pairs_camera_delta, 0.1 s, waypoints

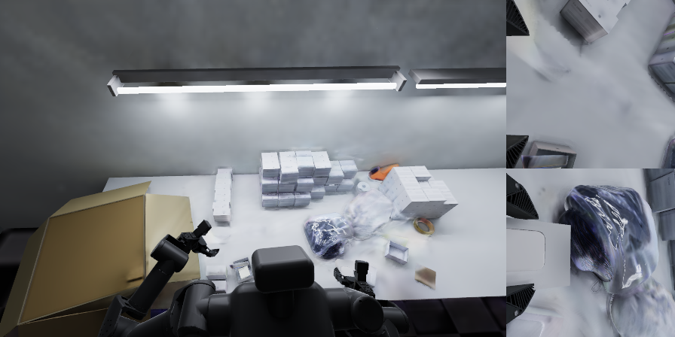R 450 498 1091, 6 -1 100, 99 10 -6, 76. L -199 376 1150, 46 25 85, 61 61 -50, 108. Camera 1263, 0 -64 -77

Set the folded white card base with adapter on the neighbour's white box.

R: position x=+42 y=+8 z=-1 rotation rx=-0.7 ry=+4.2 rz=+3.5 grip=-13 | L: position x=+0 y=+0 z=-1 rotation rx=-0.5 ry=+0.3 rz=-0.2 grip=-1
